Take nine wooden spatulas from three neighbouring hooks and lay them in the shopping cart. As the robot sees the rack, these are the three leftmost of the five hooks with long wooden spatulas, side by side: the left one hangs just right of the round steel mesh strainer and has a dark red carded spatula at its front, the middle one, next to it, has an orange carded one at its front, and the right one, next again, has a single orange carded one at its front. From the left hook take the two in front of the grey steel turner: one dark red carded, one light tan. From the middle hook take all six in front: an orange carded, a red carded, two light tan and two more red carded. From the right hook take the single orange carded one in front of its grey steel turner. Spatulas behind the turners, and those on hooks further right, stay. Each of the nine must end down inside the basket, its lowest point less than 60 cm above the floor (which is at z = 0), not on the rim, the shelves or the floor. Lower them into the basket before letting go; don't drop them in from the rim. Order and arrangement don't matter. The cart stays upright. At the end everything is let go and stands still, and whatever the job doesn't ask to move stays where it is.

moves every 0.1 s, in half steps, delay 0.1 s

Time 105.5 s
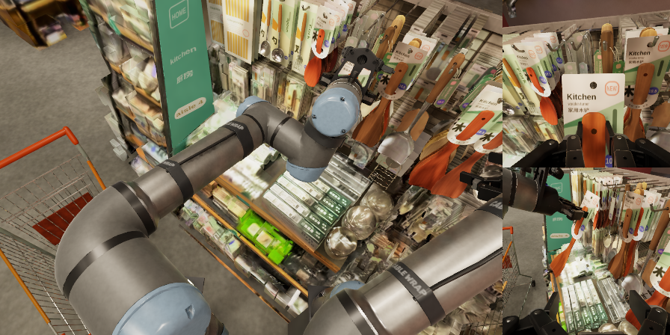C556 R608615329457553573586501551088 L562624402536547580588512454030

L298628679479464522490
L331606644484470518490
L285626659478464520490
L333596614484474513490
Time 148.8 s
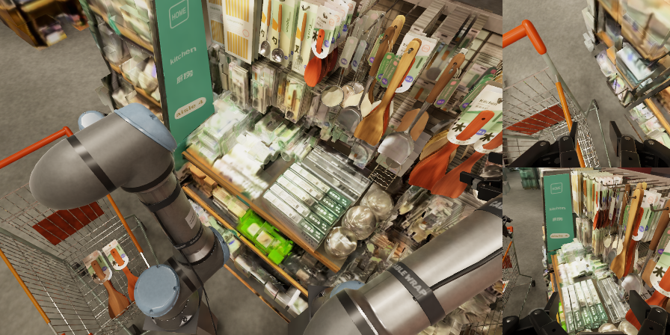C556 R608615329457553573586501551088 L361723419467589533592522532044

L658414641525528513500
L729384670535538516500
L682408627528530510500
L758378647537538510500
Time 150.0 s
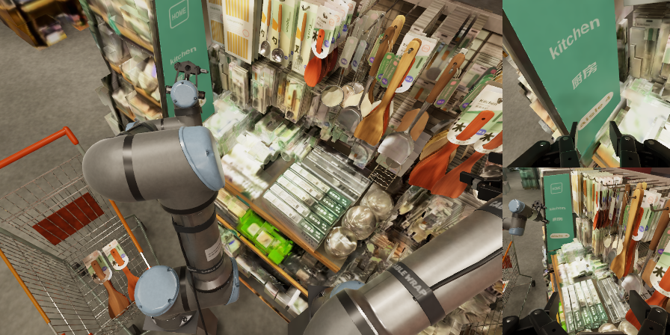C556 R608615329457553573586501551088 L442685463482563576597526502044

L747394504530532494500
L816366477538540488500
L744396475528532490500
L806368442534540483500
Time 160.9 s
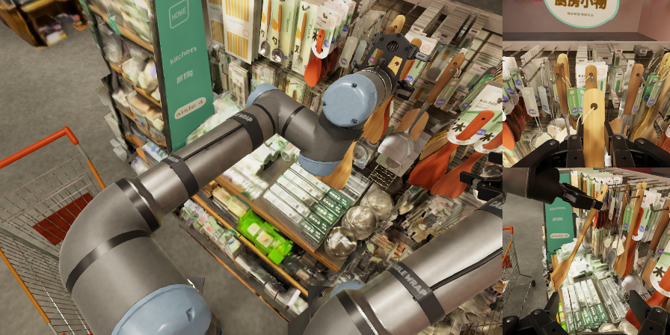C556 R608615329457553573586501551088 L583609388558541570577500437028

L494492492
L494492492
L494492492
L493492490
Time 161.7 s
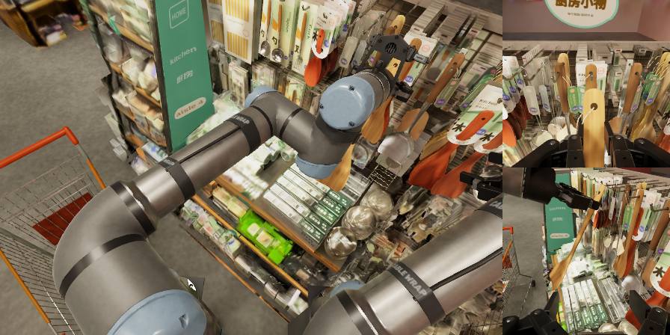C556 R608615329457553573586501551088 L581608386558541570577500437028

L498492496
L499492498
L499494498
L500496500
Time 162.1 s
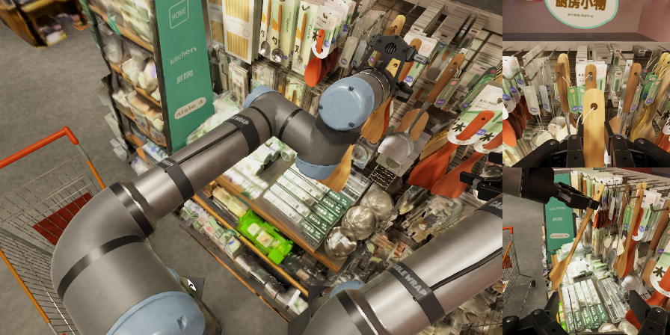C556 R608615329457553573586501551088 L581608386558541570577500437028

hold
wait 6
L497506508
L482518529497494503490
L459538563496490506490
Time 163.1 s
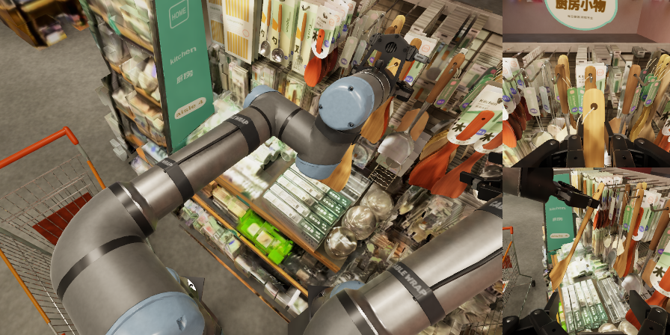C556 R608615329457553573586501551088 L581607386558541571577499437028

L429562604494482511490
L392590646490474517490
L352616684488468523490
L373598652488472518490
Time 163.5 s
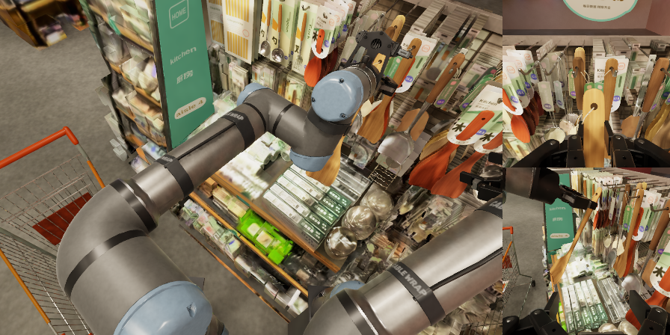C556 R608615329457553573586501551088 L574613397552544573581501442028

L338616671485468521490
L295634687482462523490
L328612652484470520490
L276636669481462521490
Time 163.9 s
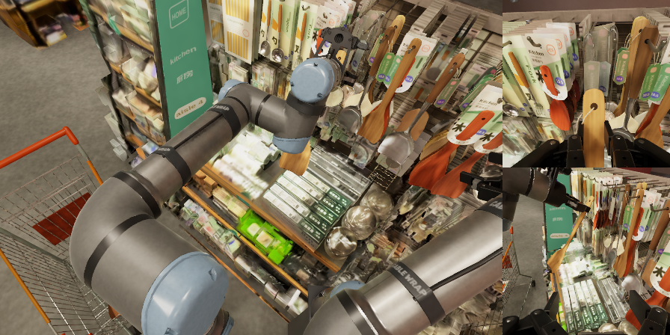C556 R608615329457553573586501551088 L555627418537552577588506453028

L328604623485472515490
L268630640479464518490
L318602603482472514490
L250634617477464516490
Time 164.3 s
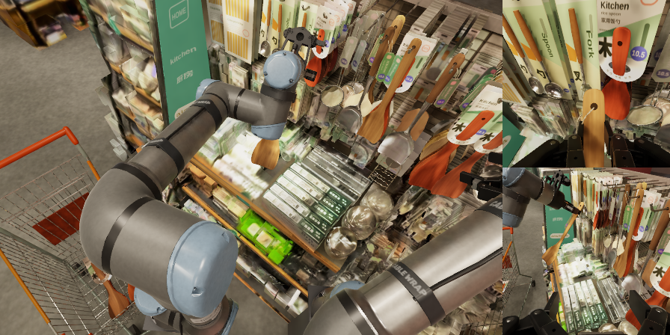C556 R608615329457553573586501551088 L531641435522560577593510465028

L302604586481472512490
L229638593473464514490
L285608567479472511490
L211640566471462513490
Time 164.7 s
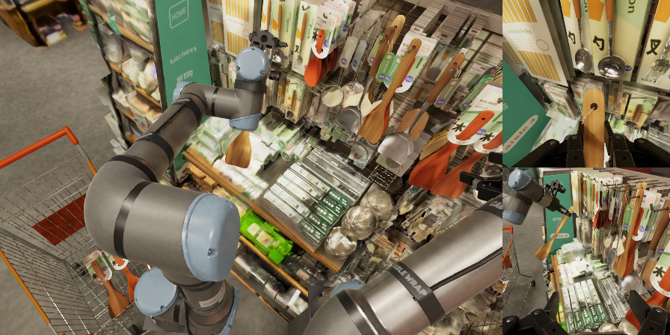C556 R608615329457553573586501551088 L504655448509568573596513477028

L273610544478470509490
L199642534469460509490
L267610519476470506490
L195642499467460505490
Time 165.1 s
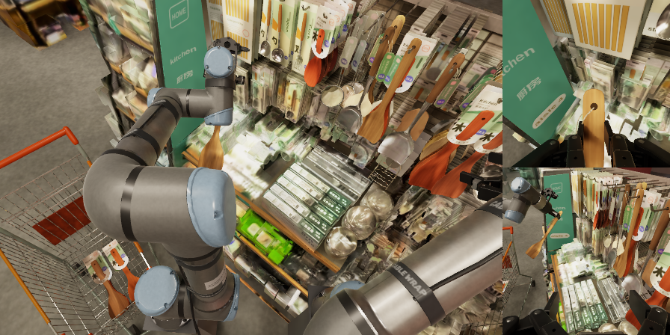C556 R608615329457553573586501551088 L473669455496575566598515489028

L266610491476470504490
L199642463468460501490
L269610463476470499490
L209638428469460498490
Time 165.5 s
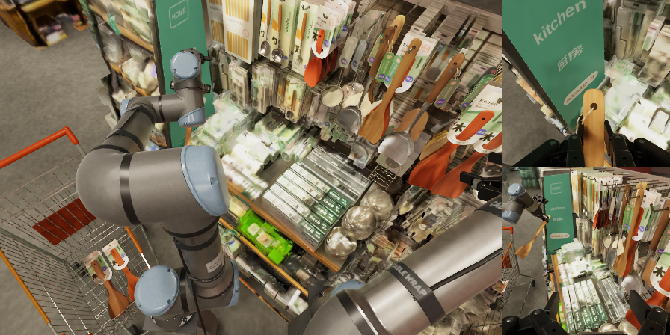C556 R608615329457553573586501551088 L441684454485582555599516502028

L276608439475470498490
L224634398469462494490
L292604415476470495490
L247628371470462491490
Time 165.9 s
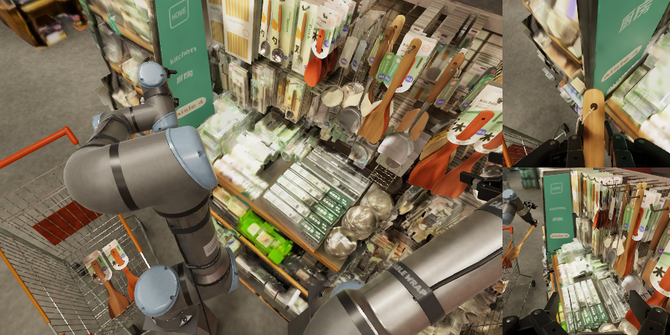C556 R608615329457553573586501551088 L410698447479588543598516514028

L309598394477470492490
L274620351473464488490
L332592380480472489490
L302612336476464484490
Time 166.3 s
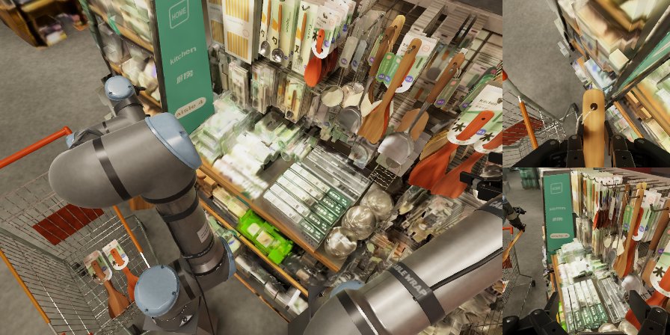C556 R608615329457553573586501551088 L384712433477592530595515526028

L353586369481472486490
L331606326478466483490
L327616291475462478490
L362596324481468482490
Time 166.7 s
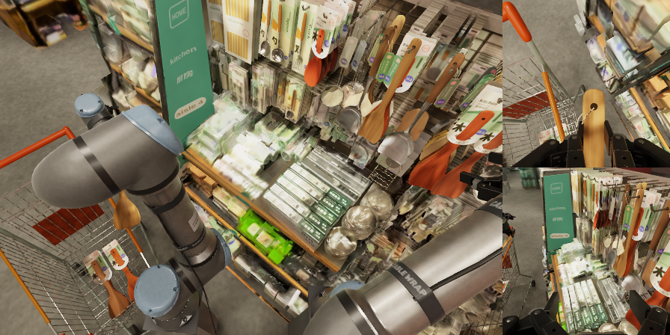C556 R608615329457553573586501551088 L363723416479596519592512538028

L365602299482464477490
L379602286484464477490
L408580330487470479490
L417582320487470479490
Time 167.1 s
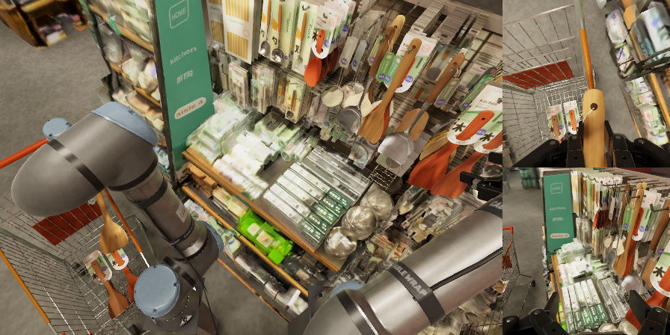C556 R608615329457553573586501551088 L345735392485599509586508550028

L431578323489470479490
L442576323491470478490
L453570333491472480490
L468558359494476481490
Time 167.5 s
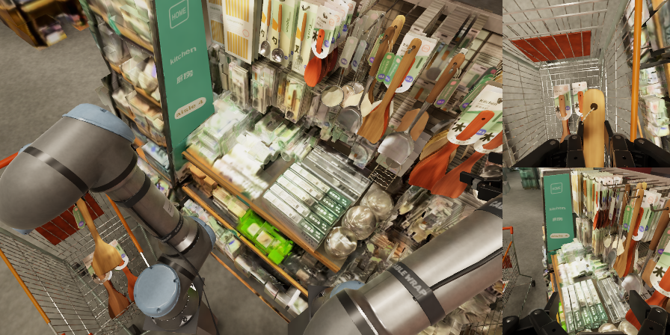C556 R608615329457553573586501551088 L336745371493600503580504560028

L480542396496484486490
L491528432496490491490
L496516460498494494490
L500510478
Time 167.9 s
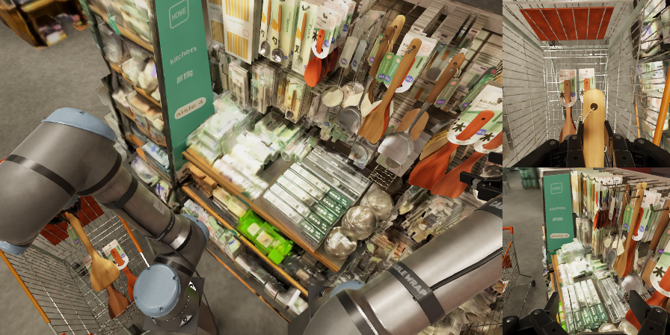C556 R608615329457553573586501551088 L332750358499600501575500566028

L502506488
L501504493
L502504495
L503502497
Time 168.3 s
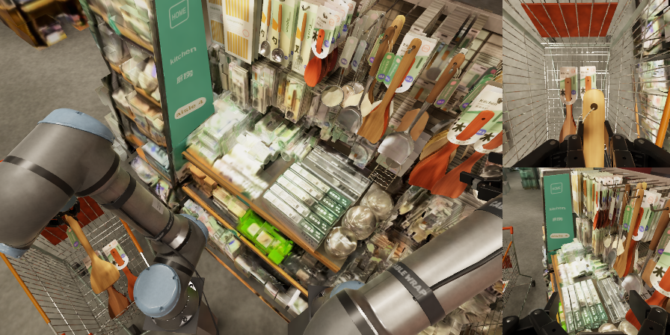C556 R608615329457553573586501551088 L332751356500600500574500567028

hold
hold
hold
hold
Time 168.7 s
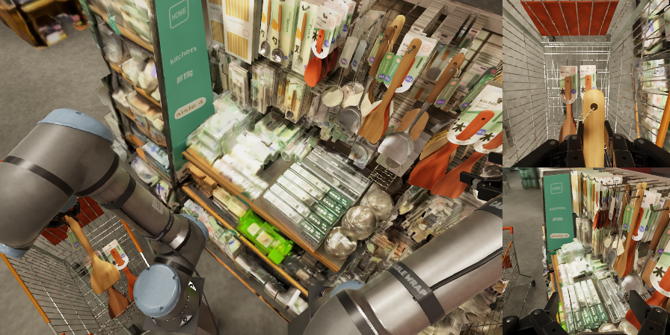C556 R608615329457553573586501551088 L333751355500600500574500567028

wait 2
L493506503
L480524509
L462554518
L443594529499500498490
L426638540497500497490
L417684546
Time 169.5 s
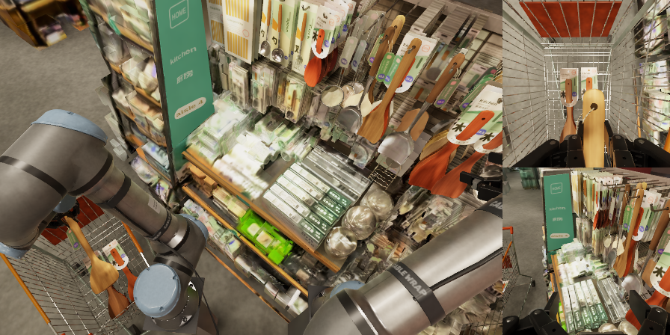C556 R608615329457553573586501551088 L330755357500600500574500567028

L415726551496500495490
L437686540
L445714539496500495490
L459740537496500495490
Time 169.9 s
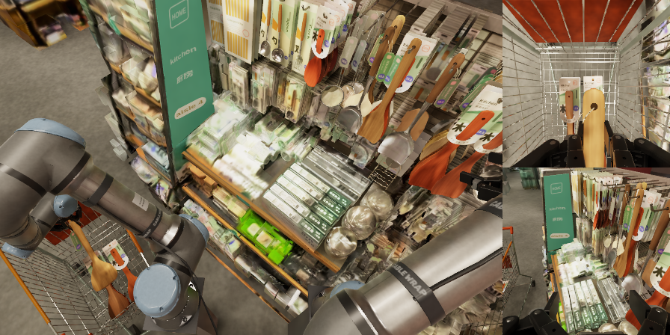C556 R608615329457553573586501551088 L319779362502600498574500567028

L472696527
L485728526497502497490
L500746522497502497490
L516770517495502498490
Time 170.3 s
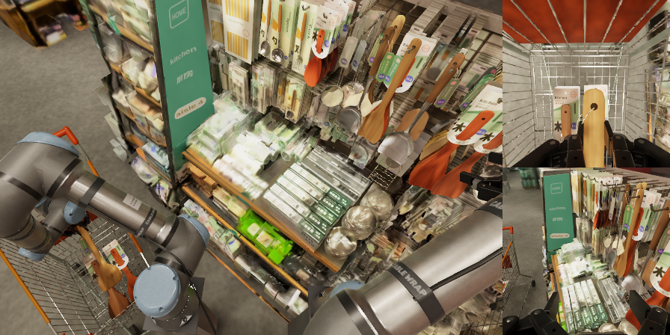C556 R608615329457553573586501551088 L315802366504600497574499567028

L518716512
L528712505
L538696501497500497490
L540678498
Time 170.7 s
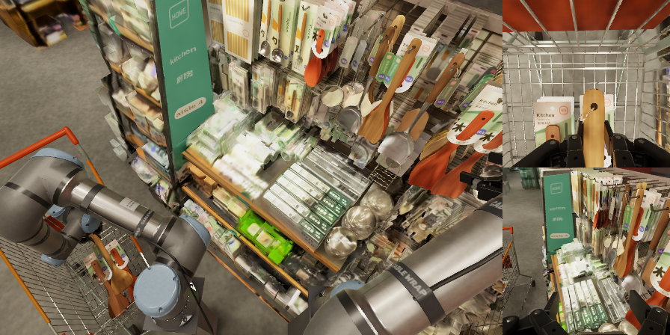C556 R608615329457553573586501551088 L317833368505600495575500567028

L536644498
L527598497
L517558499
L511532500
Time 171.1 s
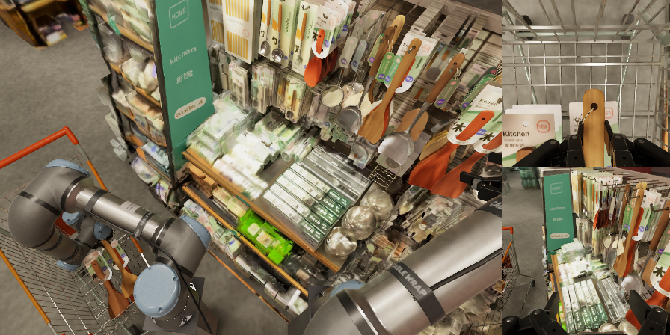C556 R608615329457553573586501551088 L321851367506600494575500567028

L504516500
L503508501
L503504501
hold
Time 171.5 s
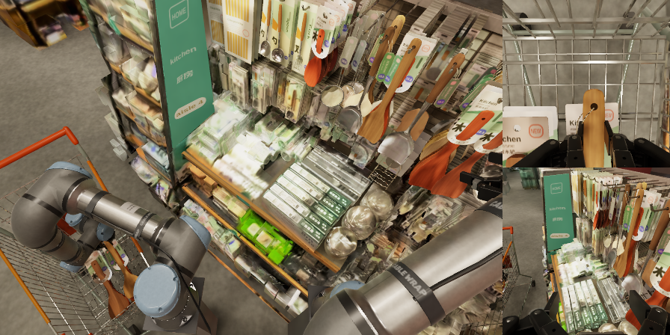C556 R608615329457553573586501551088 L322854367506600494575500567028

hold
hold
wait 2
L500498500500500500516
L498498501500500500516
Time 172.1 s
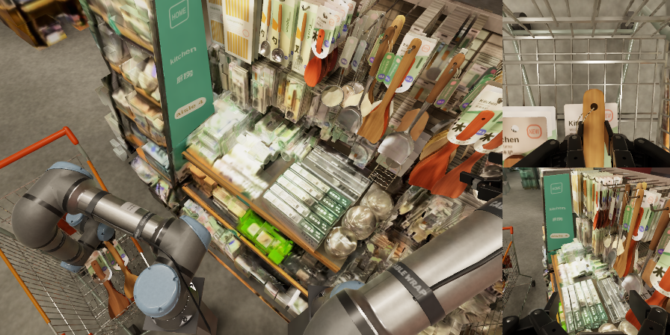C556 R608615329457553573586501551088 L322854367506600494575500567028

L498498501500500500516
L496498502500500500516
L498500501500500500511
L498500501
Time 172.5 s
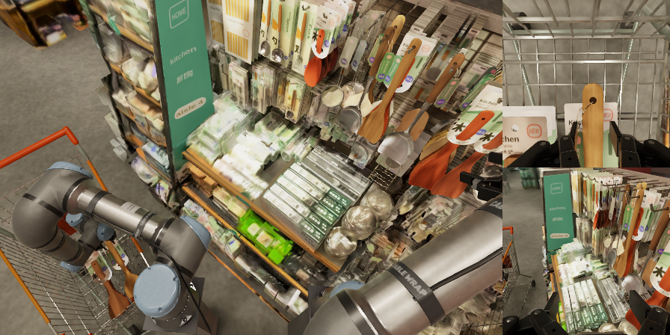C556 R608615329457553573586501551088 L322854367506600494575500567044

hold
hold
hold
L497492499
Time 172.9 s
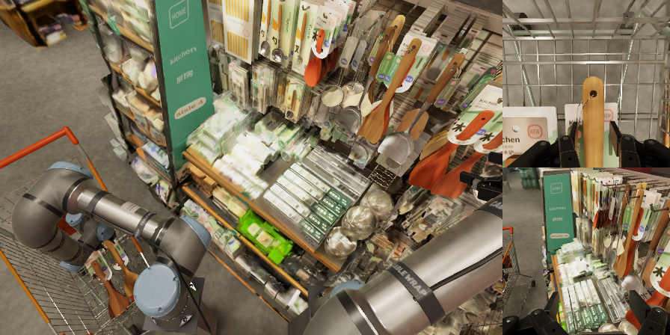C556 R608615329457553573586501551088 L322854367506600494575500567044

L491466499
L484426498
L476378495503500501500
L471330488503500503500
L473286483506500504500
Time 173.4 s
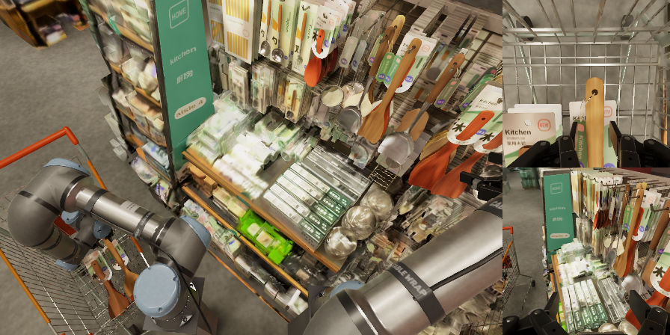C556 R608615329457553573586501551088 L320846367506600494575500567044

L483250475506500504500
L491300478504500505500
L505284470504500505500
L520272461506500504500
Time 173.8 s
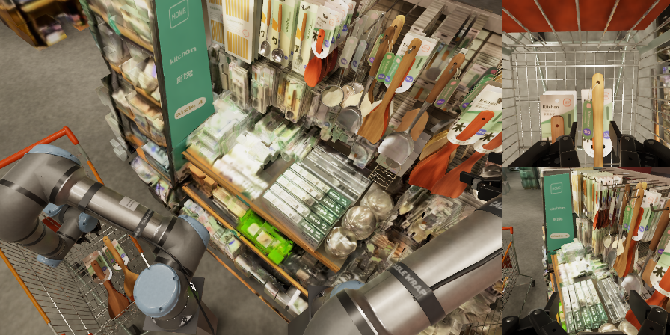C556 R608615329457553573586501551088 L317820365504600496575500567044

L540250450506500504500
L538300458506500504500
L556298452506500504500
L573304447504500505500
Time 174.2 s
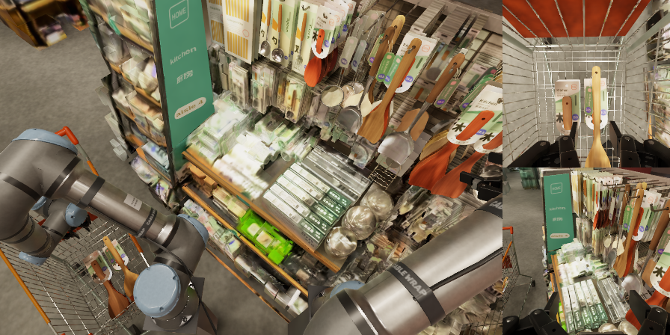C556 R608615329457553573586501551088 L320793361502600498575500566044

L591302442504500505500
L604310438504500505500
L609332440506500504500
L605360446506500504500
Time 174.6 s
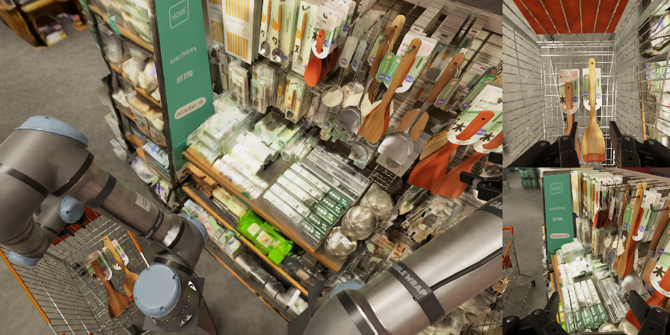C556 R608615329457553573586501551088 L329769355500600500575500566043

L592392455
L570424466
L547454478
L529476486
